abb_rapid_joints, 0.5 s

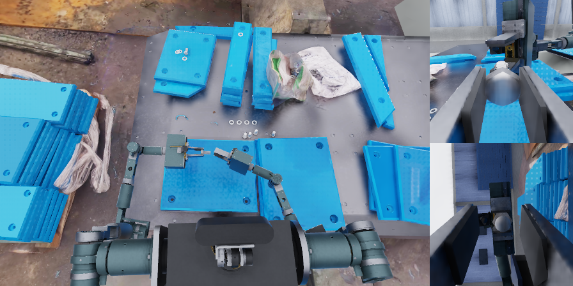R joints -105 91 73 -101 86 47 -1, 408 13 279, 45 89 -1, -4 1 -100, 30. L joints -95 -92 100 -95 -88 83 82, 412 89 277, -6 -100 0, -100 6 -2, 22. Camera 27 42 1396, 36 -2 -93, -3 -100 1
T_ROB_R: MoveAbsJ [-104.6,91.4,73.3,-101.4,86.2,47.1,-0.6], vmax, fine, tool0;
T_ROB_R: g_MoveTo 30.3;
T_ROB_L: MoveAbsJ [-94.6,-91.8,100.4,-94.5,-87.9,83.2,81.8], vmax, fine, tool0;
T_ROB_L: g_MoveTo 22.3;

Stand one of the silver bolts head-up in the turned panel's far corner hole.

T_ROB_R: MoveAbsJ [-104.5,91.0,73.4,-102.4,85.6,47.2,0.6], vmax, fine, tool0;
T_ROB_R: g_MoveTo 30.2;
T_ROB_L: MoveAbsJ [-94.8,-90.7,100.7,-95.3,-88.7,82.6,81.1], vmax, fine, tool0;
T_ROB_L: g_MoveTo 15.2;
